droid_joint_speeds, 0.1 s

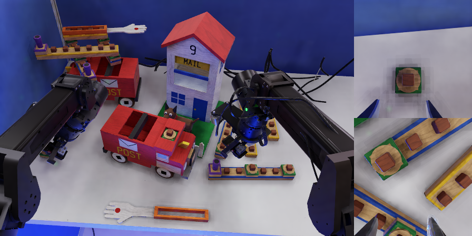R joints 13 133 121 -68 2 -28, 487 -205 70, 16 0 -99, 63 -77 10, 45. L joints -13 152 142 -80 -38 -95, 513 286 48, 11 59 -80, 99 -17 1, 43. Camera 8 -6 701, 68 -4 -73, -2 -100 3

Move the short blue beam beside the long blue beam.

[0.24, 0.09, 0.08, 0.34, 0.38, 2.21, 0.48, 0.00, 0.00, 0.00, 0.00, 0.00, 0.00, 0.49]
